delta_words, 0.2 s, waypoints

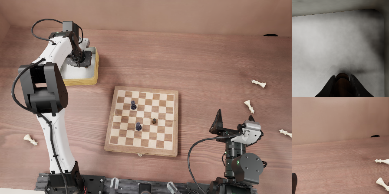R 292 621 222, 19 4 98, 98 7 -19, 96. L -289 782 539, 1 97 24, 100 0 -5, 17. Camera 809, 0 90 43, 100 0 0

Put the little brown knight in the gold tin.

L right 0 tipaway 0 close 12
